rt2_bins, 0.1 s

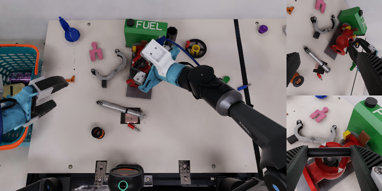R 393 -6 121, 52 60 -61, 78 -62 6, 64. L 258 218 206, 60 -48 -64, 33 -58 75, 93. Camera 106 -15 709, 28 1 -96, 0 -100 -1

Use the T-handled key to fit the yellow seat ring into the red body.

0 128 128 128 128 128 128 194 128 128 128 128 128 128 0
